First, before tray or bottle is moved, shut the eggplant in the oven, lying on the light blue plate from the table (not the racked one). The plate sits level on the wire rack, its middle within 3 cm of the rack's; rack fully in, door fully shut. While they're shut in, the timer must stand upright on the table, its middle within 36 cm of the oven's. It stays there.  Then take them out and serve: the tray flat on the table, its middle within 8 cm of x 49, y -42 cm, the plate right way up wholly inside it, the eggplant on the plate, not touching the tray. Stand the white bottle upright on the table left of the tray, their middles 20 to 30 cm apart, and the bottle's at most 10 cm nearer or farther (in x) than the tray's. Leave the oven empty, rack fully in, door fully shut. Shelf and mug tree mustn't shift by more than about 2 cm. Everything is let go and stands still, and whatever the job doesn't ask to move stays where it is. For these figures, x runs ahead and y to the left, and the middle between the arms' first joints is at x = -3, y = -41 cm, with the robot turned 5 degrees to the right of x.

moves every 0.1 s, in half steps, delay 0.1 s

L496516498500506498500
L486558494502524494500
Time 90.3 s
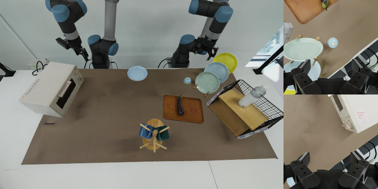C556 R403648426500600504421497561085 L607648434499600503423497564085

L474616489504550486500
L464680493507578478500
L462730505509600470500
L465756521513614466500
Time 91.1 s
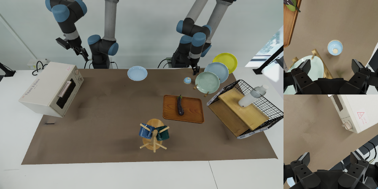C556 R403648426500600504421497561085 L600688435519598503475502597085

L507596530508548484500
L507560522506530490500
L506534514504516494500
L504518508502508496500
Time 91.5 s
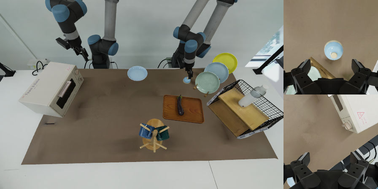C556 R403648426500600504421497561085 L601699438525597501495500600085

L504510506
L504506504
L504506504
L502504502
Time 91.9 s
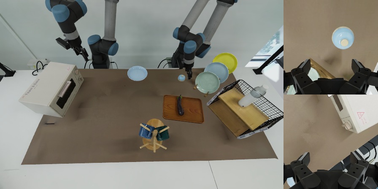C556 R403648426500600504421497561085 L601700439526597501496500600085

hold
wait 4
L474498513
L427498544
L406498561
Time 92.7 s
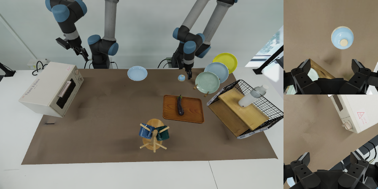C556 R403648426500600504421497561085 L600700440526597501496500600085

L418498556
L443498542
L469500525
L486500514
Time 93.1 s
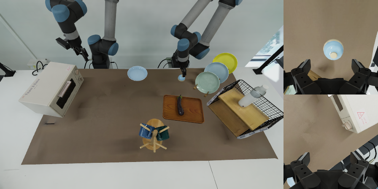C556 R403648426500600504421497561085 L590700446526597501496500600085

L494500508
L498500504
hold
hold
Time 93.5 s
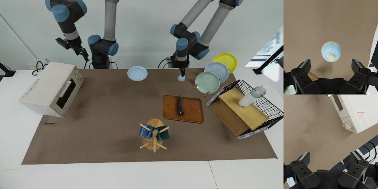C556 R403648426500600504421497561085 L589700447526597501496500600085

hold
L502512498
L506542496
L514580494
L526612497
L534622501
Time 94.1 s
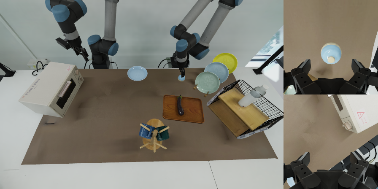C556 R403648426500600504421497561085 L590706446526597501496500600085

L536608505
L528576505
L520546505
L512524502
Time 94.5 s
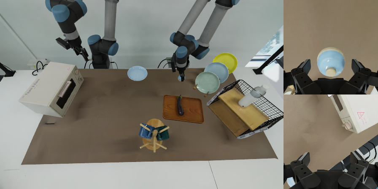C556 R403648426500600504421497561085 L594718447526597501496500600085

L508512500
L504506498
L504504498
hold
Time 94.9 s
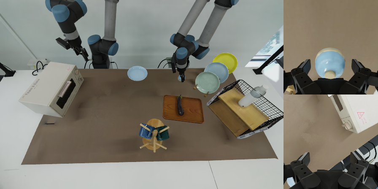C556 R403648426500600504421497561085 L594719447526597501496500600085

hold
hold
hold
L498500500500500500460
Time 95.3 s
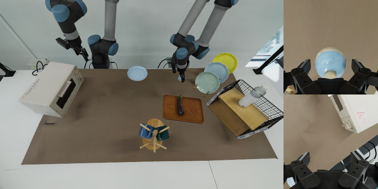C556 R403648426500600504421497561085 L595719447526597501496500600085

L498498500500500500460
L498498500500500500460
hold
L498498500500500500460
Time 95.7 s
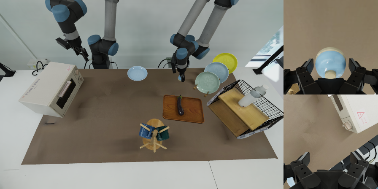C556 R403648426500600504421497561085 L595719447526596501496500600061

L498498500500500500460
L498496500500500502460
L496496498500500502460
L496496498
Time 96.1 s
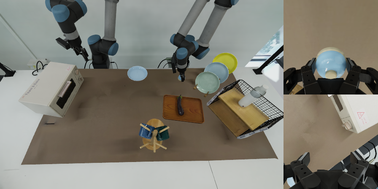C556 R403648426500600504421497561085 L595719447526597502496499600060

L496496498
L498498498
hold
L498458498
L498418498
L498420500
L500436500
L500460502
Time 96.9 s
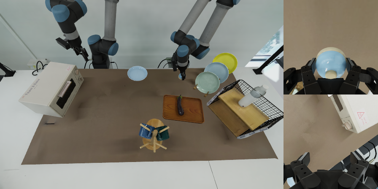C556 R403648426500600504421497561085 L595711447526597501496500600060

L500480502
L500492500
hold
hold
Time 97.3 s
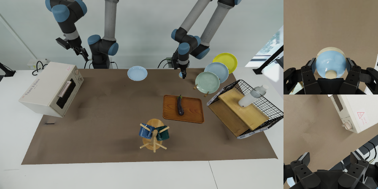C556 R403648426500600504421497561085 L595709447526597501496500600060

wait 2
L496500498
L482494492498496500490
L463486481498490502490
L437474466496482502490
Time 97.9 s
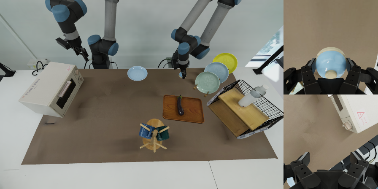C556 R403648426500600504421497561085 L594708446525597501495500600060

L409464452496474504490
L382456439496466506490
L354450426496458508490
L326446417496452508490
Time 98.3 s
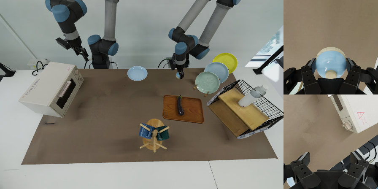C556 R403648426500600504421497561085 L582704440523597502484502599060

L302444409496446510490
L281444404496440510490
L261448401496436510490
L310464425498450506490
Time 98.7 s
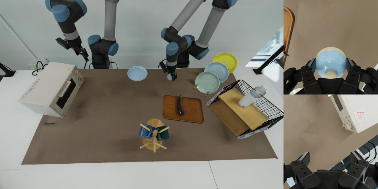C556 R403648426500600504421497561085 L558696429518598505462503592060

L298470426498446506490
L284476428500444506490
L256480425500436506490
L304488441502448504490
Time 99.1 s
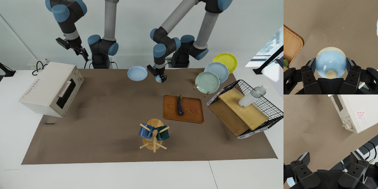C556 R403648426500600504421497561085 L533692420514599508441502581060

L287494442502444504490
L277502446504440504490
L253512449504434504490
L303514463504446502490
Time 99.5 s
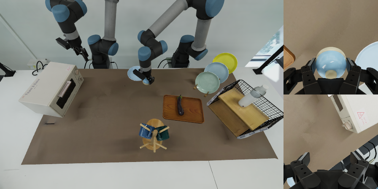C556 R403648426500600504421497561085 L507691412509599511424500564060

L295522466506444502490
L291530474506442500490
L277538478508436500490
L266548486510434498490
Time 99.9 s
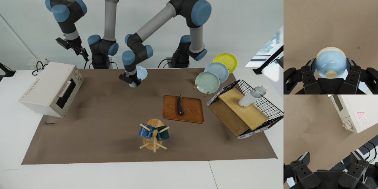C556 R403648426500600504421497561085 L481693408505599515410498544060

L270556494510432498490
L284562502510436496490
L302564511510438496490
L322566515510444496490
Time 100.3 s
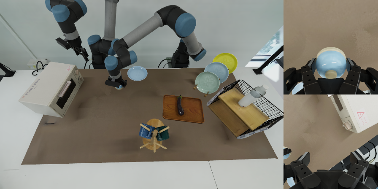C556 R403648426500600504421497561085 L454699407501598520402497518060

L343564520510450496490
L367560520510456496490
L391554521510462496490
L415544520508470496490
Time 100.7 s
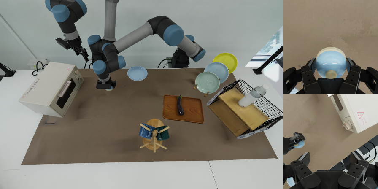C556 R403648426500600504421497561085 L436705409497597523400498497060

L440534516506478496490
L464524511504486496490
L480518507502492498490
L490514504
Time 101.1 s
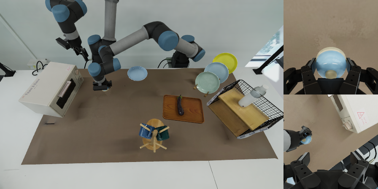C556 R403648426500600504421497561085 L429708411496597525401499488060

L496510504
L498510502
L498508502
L498508502
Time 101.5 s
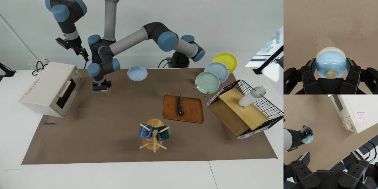C556 R403648426500600504421497561085 L428709411496597525401500487060

L500506502
hold
hold
hold
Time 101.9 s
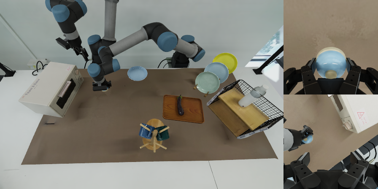C556 R403648426500600504421497561085 L428710411496597525401500487060

L500518500
L502552500
L502568500
L502562500
L502546500
L502526500
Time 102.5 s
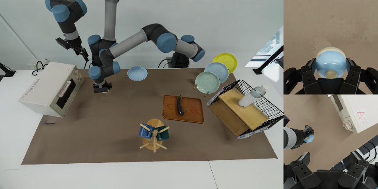C556 R403648426500600504421497561085 L428717411496597525401500487060

L502514500
L502506500
hold
hold
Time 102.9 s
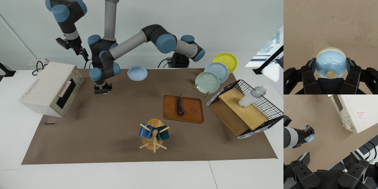C556 R403648426500600504421497561085 L428719411496597525401500487060

hold
hold
L500496500500502498518
L500496500500502498518
L500494500500500498518
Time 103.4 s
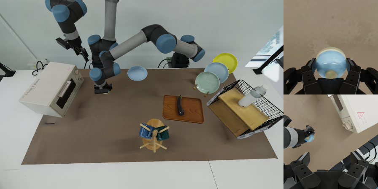C556 R403648426500600504421497561085 L428719411497597525401500487060

L500494500500500500518
L500464500500500500516
L500434500
L500406500
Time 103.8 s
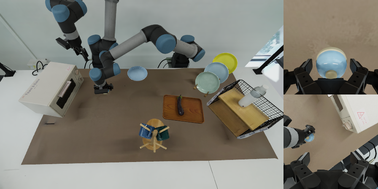C556 R403648426500600504421497561085 L429718411497597526401501488078

L498382498
L498400498
L496422498
L498448498
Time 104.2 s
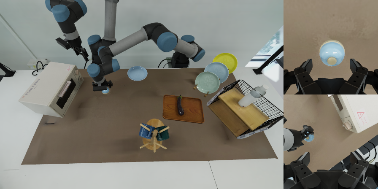C556 R403648426500600504421497561085 L429708411498597526401501488078

L498464498
L498474498
L496478498
L496482498
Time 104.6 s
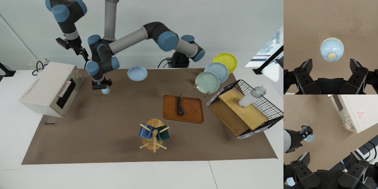C556 R403648426500600504421497561085 L429705411498597526401501488078

L498486498
L498492498
hold
hold
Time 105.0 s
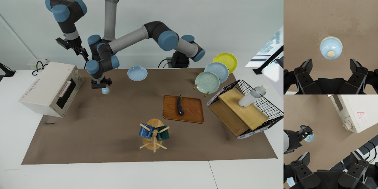C556 R403648426500600504421497561085 L428703411497597525401500488078

L500504500
L502506500
L502506500
L502506500
L502506500
L502506500
L502506500
L502504500
L502504500
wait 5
L510498490
L539492461498502502500
L588482418494504504500
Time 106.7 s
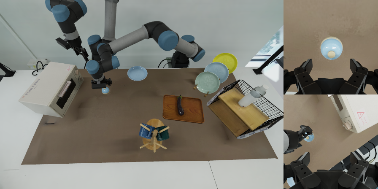C556 R403648426500600504421497561085 L429704410497597526401500488078

L650468370490504506500
L719456330486506508500
L690460359488506506500
L740456346484506506500
